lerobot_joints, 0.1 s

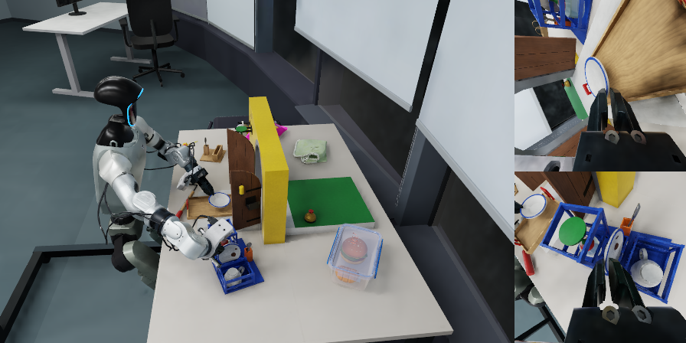R joints -59 -66 41 71 37 12 88, 318 -317 89, 38 59 -71, 62 -73 -28, 5. L joints -41 28 -51 -32 61 31 -69, 283 -31 79, 56 -49 -66, -50 44 -75, 5. Camera 367 -1108 909, 6 82 -57, 100 -8 0
{"right_j1.pos": -59.4, "right_j2.pos": -65.7, "right_j3.pos": 41.0, "right_j4.pos": 71.4, "right_j5.pos": 36.5, "right_j6.pos": 11.6, "right_j7.pos": 88.0, "right_grip.pos": 6, "left_j1.pos": -40.9, "left_j2.pos": 28.0, "left_j3.pos": -50.6, "left_j4.pos": -32.3, "left_j5.pos": 61.2, "left_j6.pos": 31.3, "left_j7.pos": -69.0, "left_grip.pos": 6}

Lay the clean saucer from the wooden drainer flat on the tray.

{"right_j1.pos": -60.6, "right_j2.pos": -64.9, "right_j3.pos": 41.4, "right_j4.pos": 73.6, "right_j5.pos": 35.5, "right_j6.pos": 10.6, "right_j7.pos": 88.3, "right_grip.pos": 0, "left_j1.pos": -40.9, "left_j2.pos": 28.0, "left_j3.pos": -50.6, "left_j4.pos": -32.3, "left_j5.pos": 61.2, "left_j6.pos": 31.3, "left_j7.pos": -69.0, "left_grip.pos": 0}
